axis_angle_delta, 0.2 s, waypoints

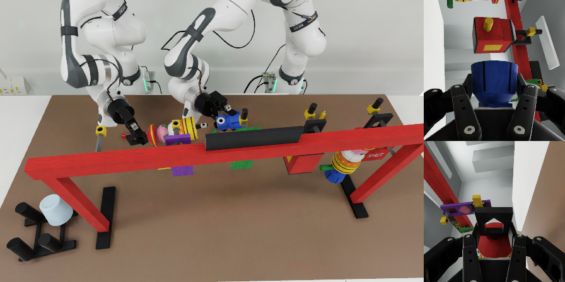R 558 -233 224, 80 60 4, -4 12 -99, 46. L 510 55 240, 75 61 26, -22 -14 97, 57. Camera 1047 -42 876, -58 3 -81, 3 100 2

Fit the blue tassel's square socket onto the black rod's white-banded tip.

right position: 0.0 0.0 0.0; gripper: 0.7
left position: 1.0 -1.5 1.6; rotation: 0.17 -0.97 0.16 6.3; gripper: 1.7
